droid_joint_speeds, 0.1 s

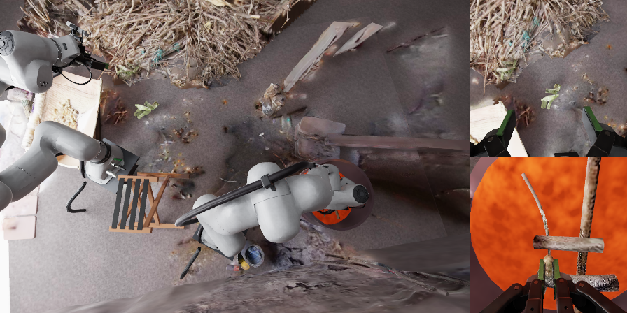R joints -24 21 -25 -129 15 145 -101, 342 -774 223, -2 2 -100, 67 -74 -3, 13. L joints 4 -63 6 -161 2 127 10, 353 412 561, 50 0 -87, -1 -100 -1, 91. Camera 91 -384 1424, 19 10 -98, 47 -88 0

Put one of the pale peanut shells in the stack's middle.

[0.00, 0.00, 0.00, 0.00, 0.00, 0.00, 0.00, 1.00, 0.00, 0.00, 0.00, 0.00, 0.00, 0.00, 0.00, 0.00]
